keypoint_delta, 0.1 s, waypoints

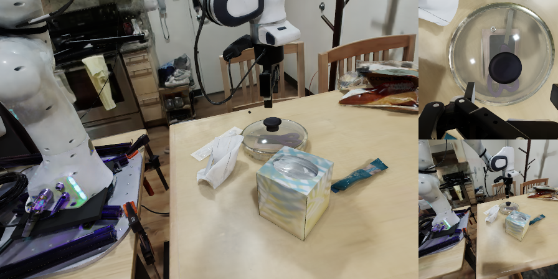R 129 327 681, 2 100 1, 38 -1 93, 88. Camera 478, -9 53 84, 99 17 0

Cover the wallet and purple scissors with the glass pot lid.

R500497502500500500501501499
